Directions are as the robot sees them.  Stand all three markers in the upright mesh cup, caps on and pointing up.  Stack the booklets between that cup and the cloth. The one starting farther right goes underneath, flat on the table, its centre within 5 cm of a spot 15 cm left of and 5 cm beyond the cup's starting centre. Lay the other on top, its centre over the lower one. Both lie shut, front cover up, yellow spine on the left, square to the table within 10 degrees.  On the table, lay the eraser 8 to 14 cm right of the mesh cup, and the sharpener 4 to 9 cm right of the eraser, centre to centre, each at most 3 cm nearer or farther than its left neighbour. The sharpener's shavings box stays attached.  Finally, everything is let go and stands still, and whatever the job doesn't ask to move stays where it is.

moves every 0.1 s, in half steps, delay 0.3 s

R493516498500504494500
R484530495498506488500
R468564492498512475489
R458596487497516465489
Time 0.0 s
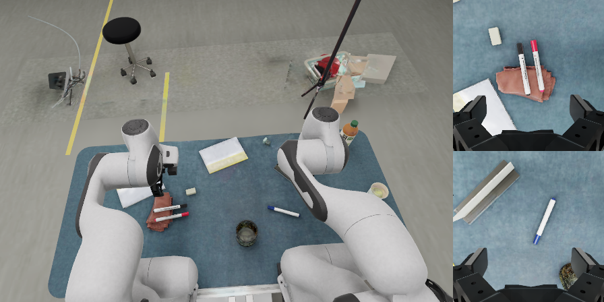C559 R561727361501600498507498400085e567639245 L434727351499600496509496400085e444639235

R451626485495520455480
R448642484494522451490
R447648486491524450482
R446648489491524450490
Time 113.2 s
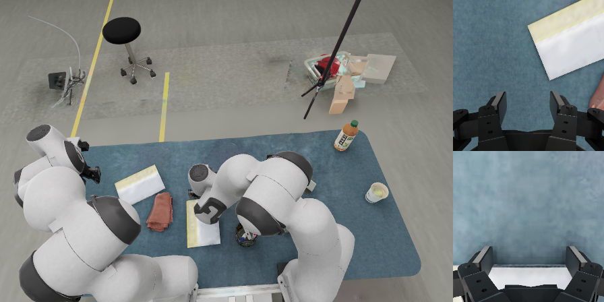C559 R468797367498599513599500512074e524649310 L359742360500600500599500511045e428632275

R506492494
hold
hold
R498504505
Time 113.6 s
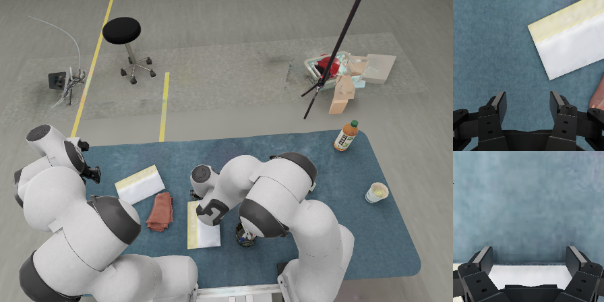C559 R471796365499599513600500509074e525648309 L359742360500600500599500511045e428632275

R498504505
R498504505
R497504503
R497504503
R497504503
R497504503
R497504503
R497504503
R497504503
R497504503
R497504503
R497504503
R497504503
R497504503
R499504503
hold
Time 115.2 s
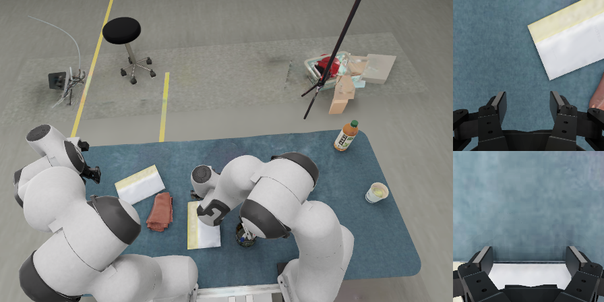C559 R471795365498599514600500510074e526647309 L359742360500600500599500511045e428632275

hold
hold
hold
hold
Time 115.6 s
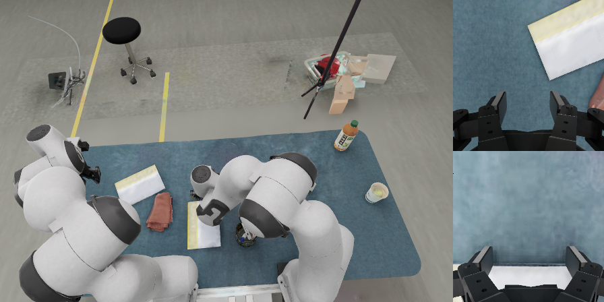C559 R471796365499599514600500510074e526647309 L359742360500600500599500511045e428632275

R500474506 L511508507500490500500
R499450511 L520516514500480500500
R531410517 L539532529500458500500
R565376516 L559548543500440500500
R618364510495498498500 L573564553500428500506
R661368496493498498500 L581574557500422500506
R692380481491498499500 L581576557500418500508
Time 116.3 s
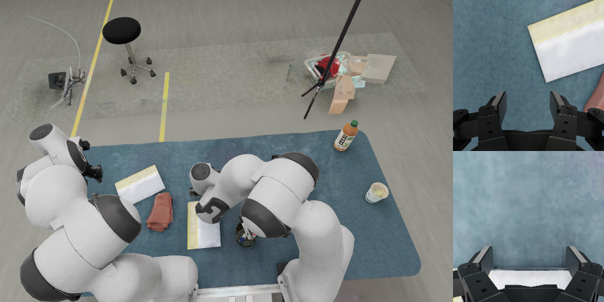C559 R470790369498599515600501508074e530645307 L362744363501600499597499525045e429632278

R702392467491498499500 L580576555501416502500
R700400459491496499500 L578574554501416502505
R693402457492496501500 L578572554502416499500
R686404457490494501500 L578570554502416499505
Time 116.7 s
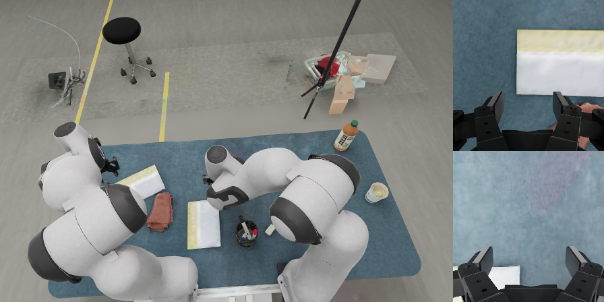C559 R493773374500599513600499507074e548636299 L374754371502600498580500560054e430633286

R682404459491494503500 L578570554502416499500
R679406460491494503500 L578570554503414501505
R674408459493494504500 L578570556503414501500
R670412459493494504505 L578570556500414500505
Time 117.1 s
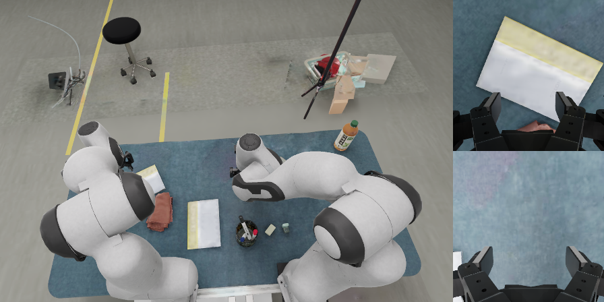C559 R521760375502600510600498507074e568632286 L386765379503600499549500587059e432635295

R665414458493494504505 L576570556500416500500
R662418460494494506507 L571566558500418500505
R658418463494494506500 L568564561501420502500
R657416470493494504500 L560558558503428501500
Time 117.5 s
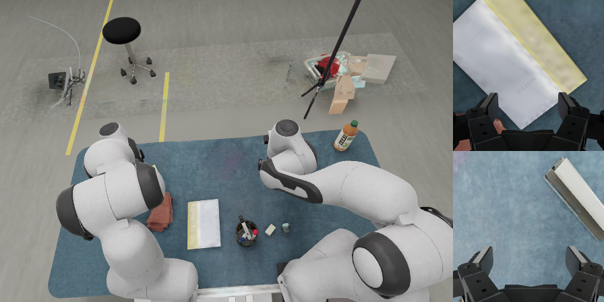C559 R549746375502600507600497507079e583634269 L398775386504600499509501600064e435639305

R657414476491492505500 L554552551503434501500
R652416480491492505500 L542546543503446501500
R648418481491492505500 L531540536503456501500
R630430483493492504500 L522538528503466501500
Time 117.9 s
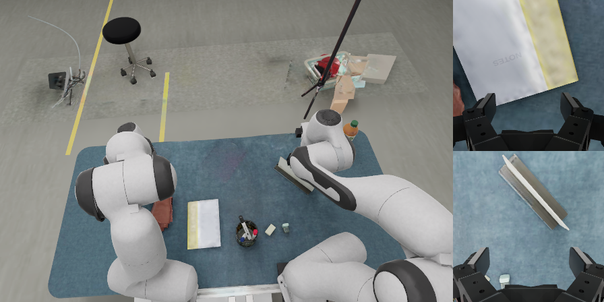C559 R575734373502600505600498506081e589638257 L408784394504600500473501596067e440643314

R612438483493492504500 L516536522503474501500
R583452482493492504500 L510534518503482501500
R560464484493492504500 L507530514504486501500
R539476485492492503500 L506526513504488501500
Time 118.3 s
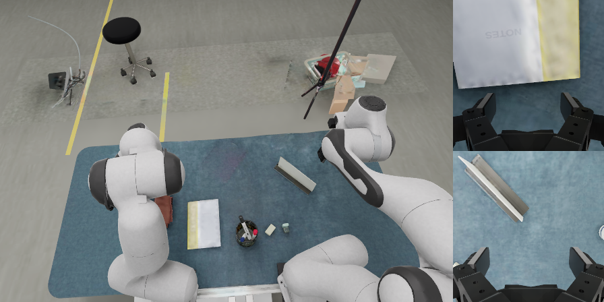C559 R599723373502600504600498506081e590640253 L412790397503600500457502590067e442647320

R525486485492490503500 L506520513504490501500
R510496486491490503500 L506516511504492499500
R500502487491490503500 L504512511504492499500
R495506487491492503500 L504508511504494499500
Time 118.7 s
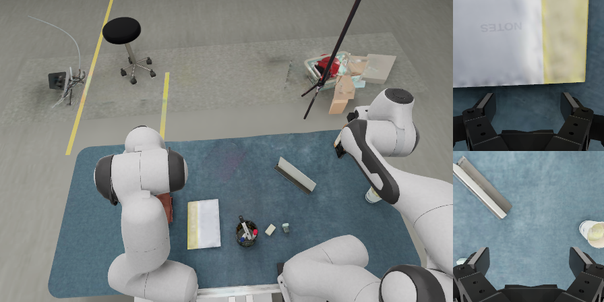C559 R609717373502600504600498505081e591640252 L413795397503600500455502589067e443650323

R492508488492492503500 L501504510504494499500
R491508486493492504500 L501500510504494499500
R489506487493492504500 L501500510504494499500
R490506489495494504500 L501498510504494499500
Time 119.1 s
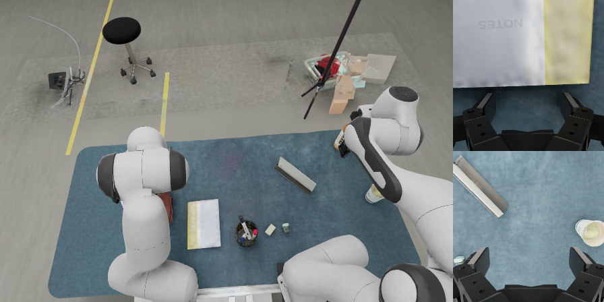C559 R610716373502600503600498506081e591640252 L413796398503600499454502589067e444651324

R492504494497496503500 L503500508504494499500
R491502499 L503500508504494499500
R492502501 L501500504
R492500501
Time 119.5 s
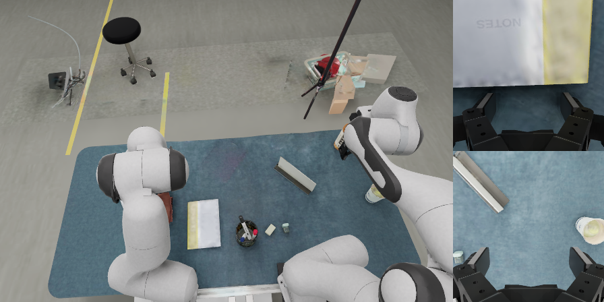C559 R610717371502600500600498509081e591640253 L413796398503600500454501589067e443651324

R492500501
R492500501
R494500502
hold
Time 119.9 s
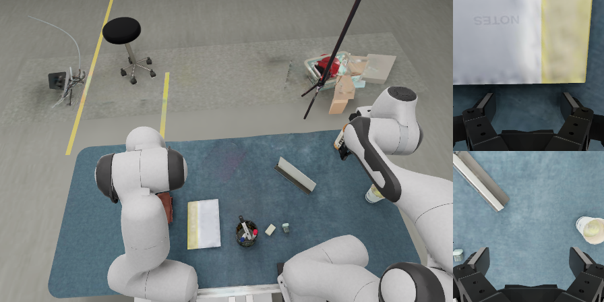C559 R610717371501600500600499509081e591640253 L413796399503600501452501588067e443651324

hold
hold
hold
L496498495
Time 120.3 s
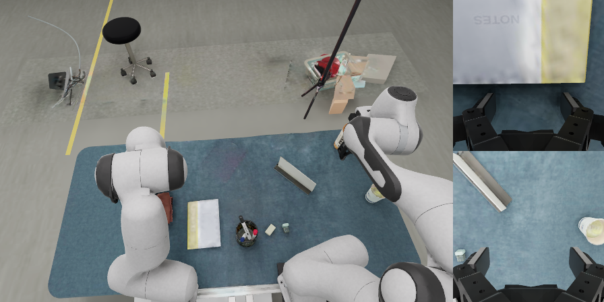C559 R609717371500600500600500509081e591640253 L413796399503600501451500587067e442651324

L491498492
L489498491
L484498491
L480498490500498500500
L480498490
L480498490500496500500
L478498491500496500500
L480498490500496500500
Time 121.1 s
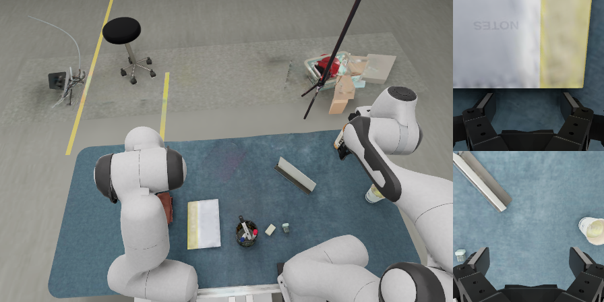C559 R609717371500600500600500509081e591640253 L411796399503600501450500587067e442651324

L477498489501494502500
L475498489499494503500
L475500489499494503500
L475500488498492501500
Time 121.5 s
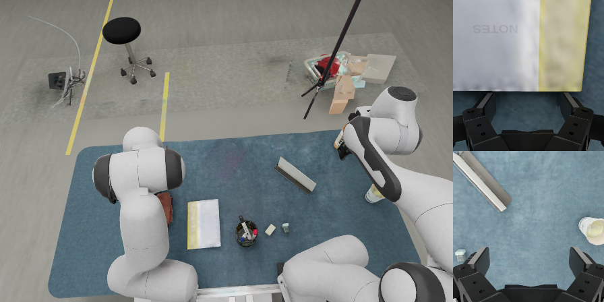C559 R609717371500600500600500509081e591640253 L409796398504600502448500585067e441651324

L472500486498492501500
L475502488498492501500
L475502488498492501500
L475502488498492501500
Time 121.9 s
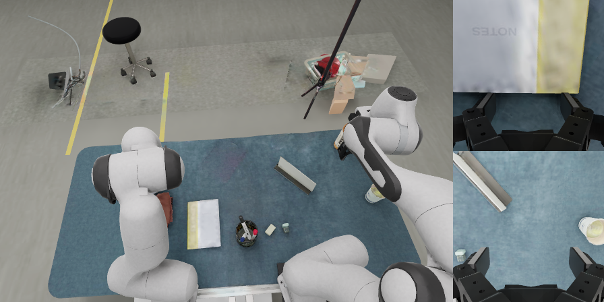C559 R609717371500600500600500509081e591640253 L407796398503600503445500583067e440651324

L477502489498494501500
L473502488496494501500
L472502486496492501500
L475504488496492501500
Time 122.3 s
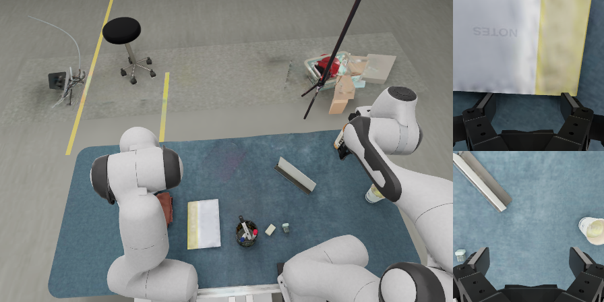C559 R609717371500600500600500509081e591640253 L405796398504600503442500581067e440651324

L475504488496492501500
L475504488496492501500
L476504487498494501500
L475504488497494499500
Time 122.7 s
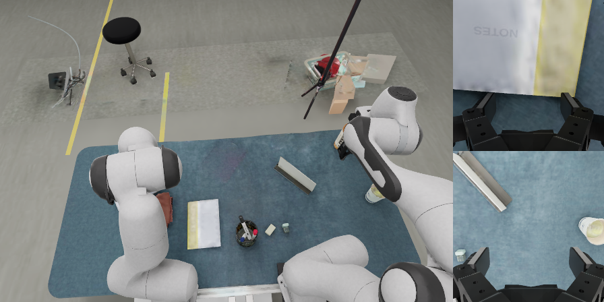C559 R609717371500600500600500509081e591640253 L402796397503600503439499579067e439651324

L474506486497492499500
L475506488496494501500
L475506488496494501500
L475504488496492501500
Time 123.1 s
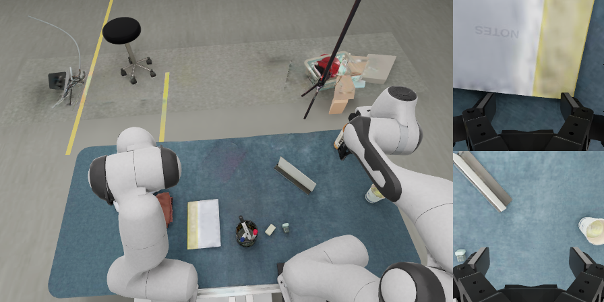C559 R609717371500600500600500509081e591640253 L400796396503600504436499576067e439651324

L477504489496494501500
L476504487496492499500
L475506488496492499500
L476506487496492499500
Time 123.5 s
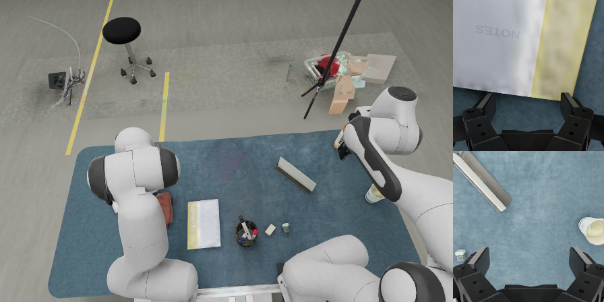C559 R609717371500600500600500509081e591640253 L397796396503600504433499574067e438651324

L476506487496492499500
L475506488496492499500
L476504487496494499500
L476504487496494499500
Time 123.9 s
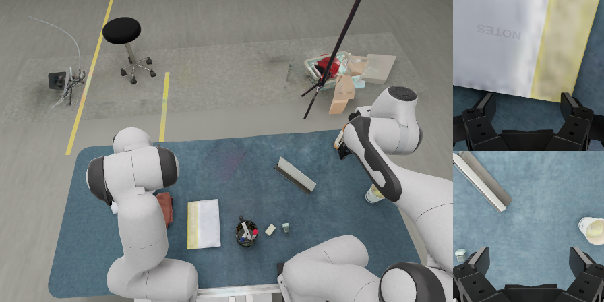C559 R609717371500600500600500509081e591640253 L395796395502600504430499571067e437651324

L476504487496492499500
L478504486496492499500
L476504487496492499500
L476506485496492499500
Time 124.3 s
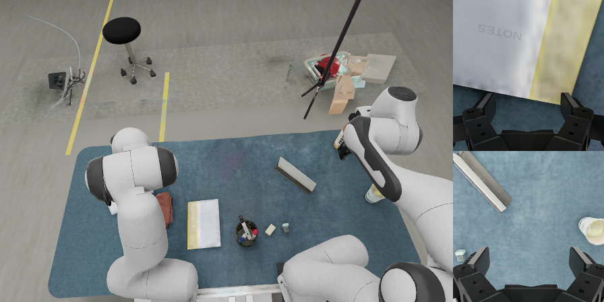C559 R609717371500600500600500509081e591640253 L392796394502600504428499569067e437651325

L478506486497494499500
L478506484497494499500
L476504485496494499500
L478504486496494499500
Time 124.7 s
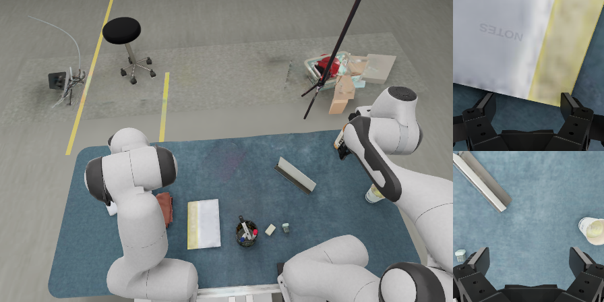C559 R609717371500600500600500509081e591640253 L390796393502600504425499566067e436651325

L478504484496494499500
L478504484496492499500
L480506484496492499500
L479506482496492499500
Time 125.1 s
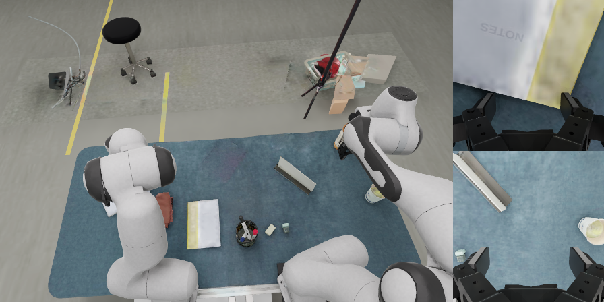C559 R609717371500600500600500509081e591640253 L388796392502600504423499564067e435651325

L477506482496492499500
L480506484496494499500
L479504482496492499500
L479504482496492499500
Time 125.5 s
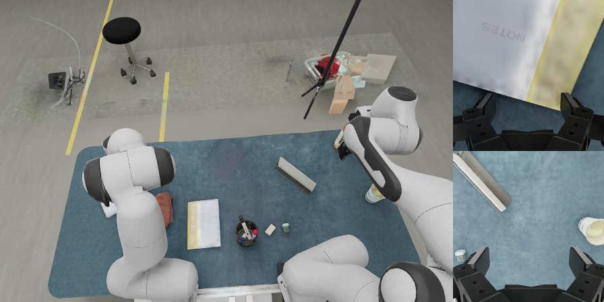C559 R609717371500600500600500509081e591640253 L386796391502600504420499560067e435651325

L481504481496492499500
L480504479497492497500
L478504480497492497500
L480504479495494498500
